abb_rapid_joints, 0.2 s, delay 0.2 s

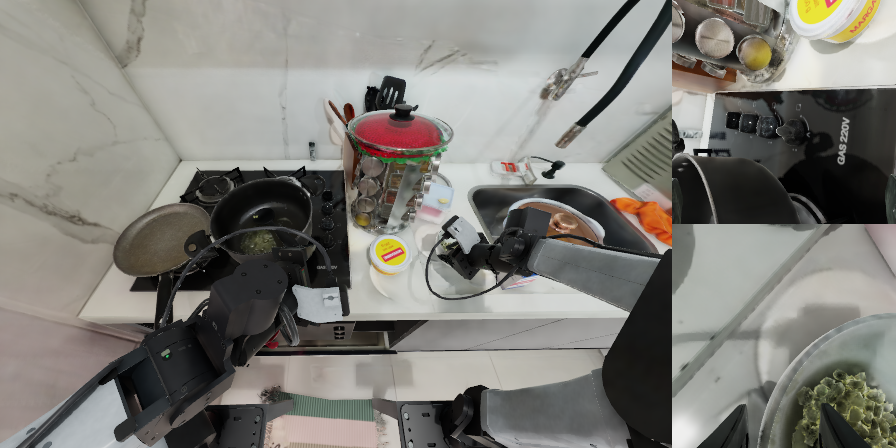R joints -26 95 48 -18 -30 -62, 350 -308 40, 55 29 -79, 63 -76 16, 34. L joints -45 52 30 -10 -11 56, 242 33 164, 73 -45 -51, -63 -15 -76, 94. Camera 59 -3 554, 60 -2 -80, -1 -100 1
T_ROB_R: MoveAbsJ [-25.8,95.5,48.1,-17.6,-29.8,-62.0], vmax, fine, tool0;
T_ROB_R: g_MoveTo 33.8;
T_ROB_L: MoveAbsJ [-45.3,51.7,30.4,-10.2,-11.5,55.6], vmax, fine, tool0;
T_ROB_L: g_MoveTo 93.9;

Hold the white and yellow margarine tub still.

T_ROB_R: MoveAbsJ [-28.6,85.6,52.5,-33.3,-32.7,-65.1], vmax, fine, tool0;
T_ROB_R: g_MoveTo 35.8;
T_ROB_L: MoveAbsJ [-46.5,60.8,25.2,12.4,-6.8,70.3], vmax, fine, tool0;
T_ROB_L: g_MoveTo 82.9;
